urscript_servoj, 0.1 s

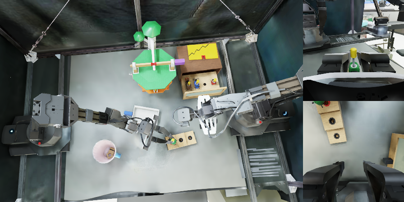R joints 6 -18 39 0 68 7, -27 -230 137, 0 1 -100, 100 -1 0, 35. L joints -1 30 27 29 -57 -15, -94 -91 119, -42 -90 -7, -91 42 0, 11. Camera -184 -12 1019, 28 -1 -96, -9 -100 -1
servoj([0.0979, -0.3222, 0.6746, -0.0048, 1.1906, 0.1251]) # right
rq_move(109) # right
servoj([-0.0096, 0.5257, 0.4787, 0.5058, -0.9929, -0.2652]) # left
rq_move(210) # left

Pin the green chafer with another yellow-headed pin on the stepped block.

rq_move(107) # right
servoj([-0.0078, 0.5413, 0.4754, 0.5095, -0.9871, -0.2629]) # left
rq_move(255) # left
